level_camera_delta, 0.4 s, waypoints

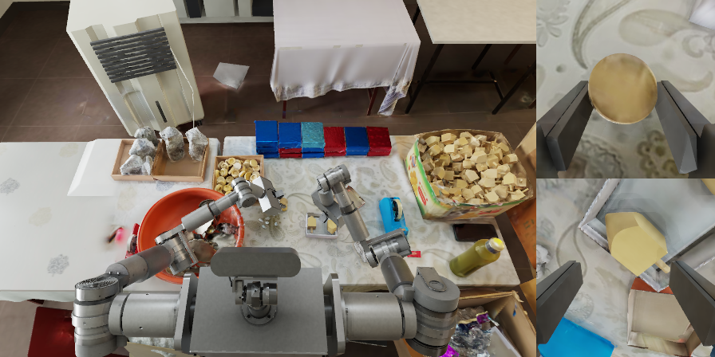R 237 1227 561, 26 97 -2, -58 17 79, 53. L 29 1251 659, 54 83 18, 30 1 -95, 35. Camera 1306, -2 85 53, 100 2 0

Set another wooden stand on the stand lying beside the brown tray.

R500500500500500500501 L499519499500501500488
